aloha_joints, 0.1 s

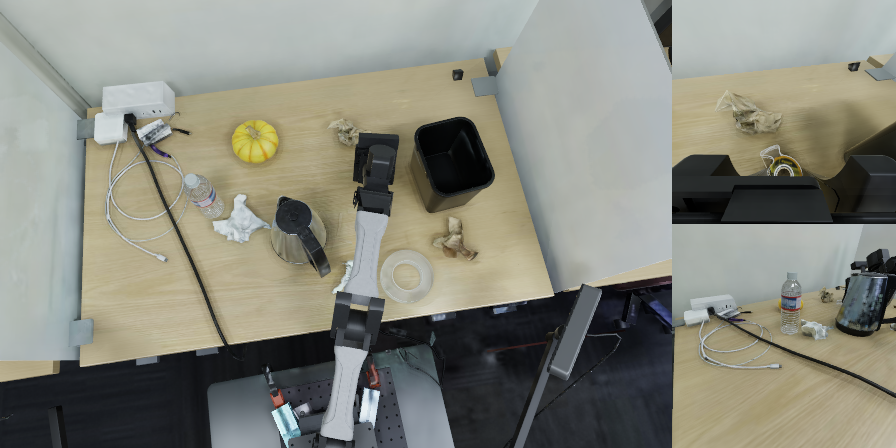R joints -21 155 143 -25 -5 -4, 643 -226 24, 78 -19 -59, -24 -97 0, 48. Camera 188 -35 1070, 29 -6 -95, -19 -98 1
[-0.358, 2.698, 2.497, -0.431, -0.096, -0.063, 0.65]

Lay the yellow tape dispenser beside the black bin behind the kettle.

[-0.352, 2.711, 2.515, -0.437, -0.100, -0.062, 0.04]
